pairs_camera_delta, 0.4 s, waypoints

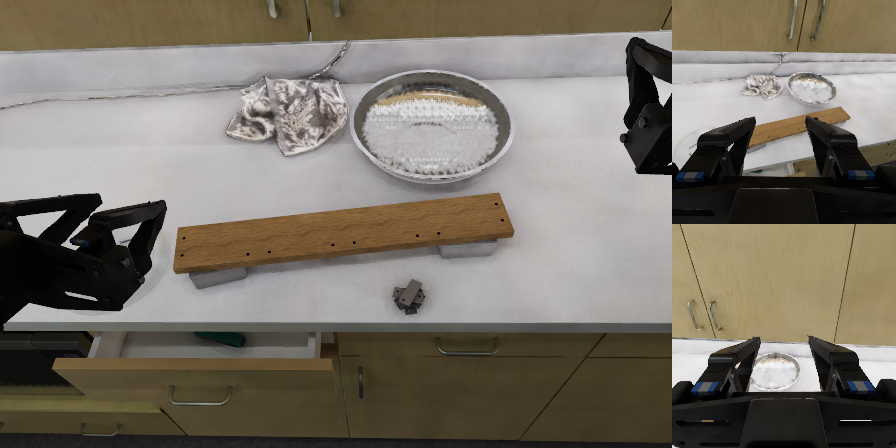R 259 -131 376, -8 -82 56, 100 -10 0, 65. L -187 -16 444, 31 -54 78, 95 12 -29, 65. Camera 715, -6 -61 -79

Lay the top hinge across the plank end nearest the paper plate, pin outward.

L: position x=+72 y=+52 z=+58 rotation rx=-25.9 ry=+5.9 rz=+0.8
